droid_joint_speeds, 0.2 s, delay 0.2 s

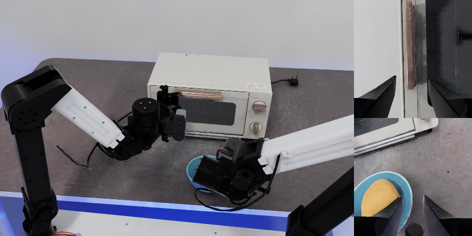R joints 78 65 31 -40 55 88, 179 -145 84, 80 -2 -59, -20 -95 -24, 26. L joints -51 95 38 56 -30 90, 346 15 183, 93 -36 -2, -2 2 -100, 43. Camera -485 -78 734, 80 9 -59, 11 -99 0

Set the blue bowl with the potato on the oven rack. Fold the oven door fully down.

[-0.12, 0.07, -0.10, 0.32, -0.05, -0.19, 0.70, 0.05, 0.11, 0.14, -0.02, 0.05, 0.00, 0.55]
